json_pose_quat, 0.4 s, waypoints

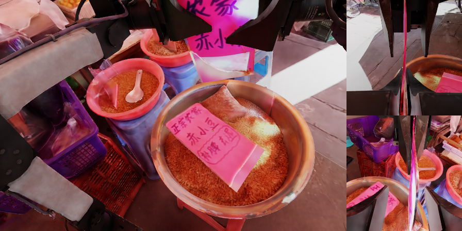R 421 85 848, -24 97 2, 96 24 17, 56. L 417 140 850, 22 -98 -1, -96 -22 -18, 2. Camera 67 -2 1057, 47 41 -78, 42 -88 -20
{"right": {"position": [0.421, 0.085, 0.848], "rotation": [0.522, -0.382, -0.587, -0.486], "gripper": 0.056}, "left": {"position": [0.417, 0.140, 0.850], "rotation": [0.389, 0.513, -0.491, 0.587], "gripper": 0.002}}

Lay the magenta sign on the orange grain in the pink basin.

{"right": {"position": [0.441, -0.008, 0.854], "rotation": [0.476, -0.423, -0.555, -0.535], "gripper": 0.057}, "left": {"position": [0.413, 0.194, 0.850], "rotation": [0.249, 0.527, -0.482, 0.654], "gripper": 0.000}}
